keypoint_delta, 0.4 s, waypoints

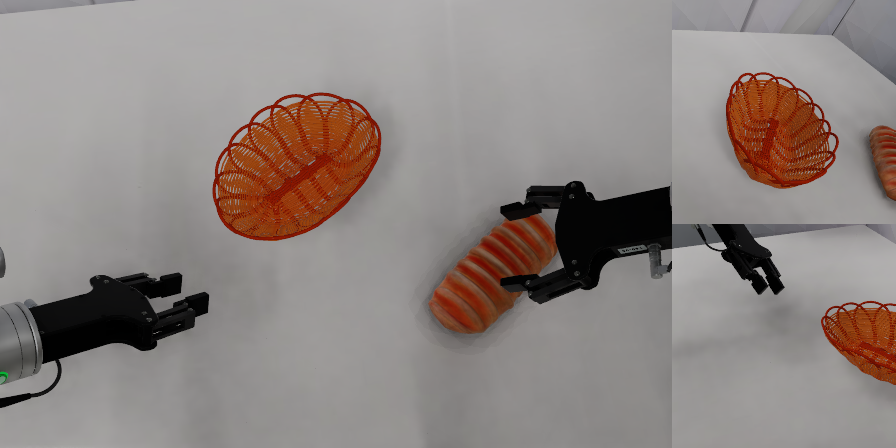R 159 674 268, -80 59 4, 9 4 100, 61. L -136 690 228, 72 54 43, 68 -43 -59, 34. Camera 779, 0 92 39, 100 0 0

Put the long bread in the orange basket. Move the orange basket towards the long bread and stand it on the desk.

R491488534584566476526541470 L527481568455545525444548477
